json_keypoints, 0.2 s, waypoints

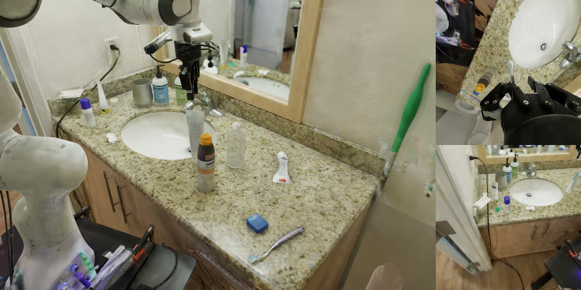R 485 -142 243, 1 -4 -100, 98 18 0, 43. Camera -312 -538 650, 77 30 -56, 36 -93 0
{"arm": {"points": [484.0, -137.2, 363.1, 454.3, -148.2, 243.1, 516.6, -136.5, 243.3]}}

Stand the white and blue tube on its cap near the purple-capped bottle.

{"arm": {"points": [469.8, -147.7, 358.1, 437.7, -152.4, 238.3, 501.0, -143.5, 238.0]}}
